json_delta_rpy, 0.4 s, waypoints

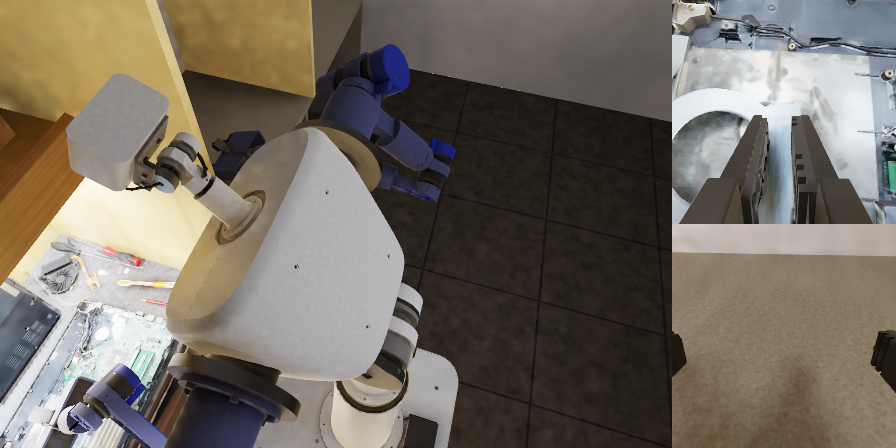R 444 -441 65, 93 -2 -37, -1 -100 2, 82. L 436 288 42, 61 7 -79, 11 -99 0, 10. Camera -162 294 1058, 17 -53 -83, -95 -30 0

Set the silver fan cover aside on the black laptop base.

{"right": {"position": {"x": 0.0, "y": 0.0, "z": -0.2}, "rotation": {"roll": -0.1, "pitch": -0.1, "yaw": 0.0}}, "left": {"position": {"x": -2.8, "y": 3.2, "z": -3.7}, "rotation": {"roll": -0.1, "pitch": 0.1, "yaw": 0.8}, "grip": 0.03}}
